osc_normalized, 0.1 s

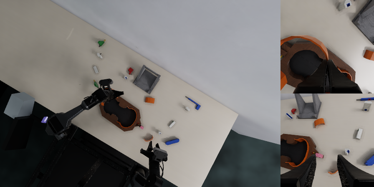R 251 -256 241, 60 29 -75, 13 -95 -27, 37. L 391 114 160, 19 -10 -98, 59 -78 19, 3. Camera 399 -84 1314, 7 5 -100, 50 -86 -1

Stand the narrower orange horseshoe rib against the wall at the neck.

[0.000, 0.000, 0.000, 0.000, 0.000, 0.000, 0.26, -0.025, -0.017, -0.048, 0.000, 0.038, 0.109, 1.00]
